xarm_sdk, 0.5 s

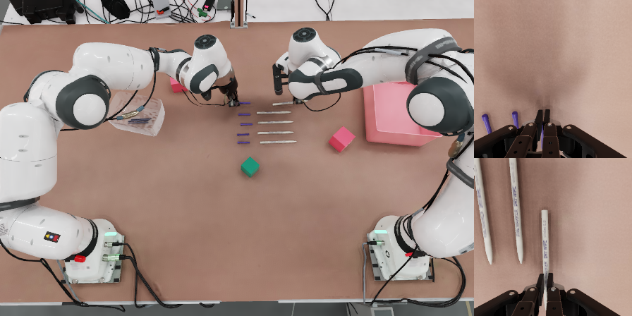R 546 -220 30, -2 -11 -99, 100 3 -2, 9. L 544 24 22, -2 -26 -97, 100 3 -3, 7. Camera -93 21 1040, 36 0 -93, -1 -100 -1
right.set_servo_cartesian([546.2, -220.2, 30.5, -178.8, 6.1, 91.8])
right.set_gripper_position(86)
left.set_servo_cartesian([543.9, 23.9, 22.2, -178.3, 14.9, 92.4])
left.set_gripper_position(64)

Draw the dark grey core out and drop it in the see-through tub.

right.set_servo_cartesian([555.9, -185.4, 64.2, -179.6, 33.0, 91.6])
right.set_gripper_position(1)
left.set_servo_cartesian([546.2, 22.9, 36.6, -179.8, 16.6, 90.9])
left.set_gripper_position(248)
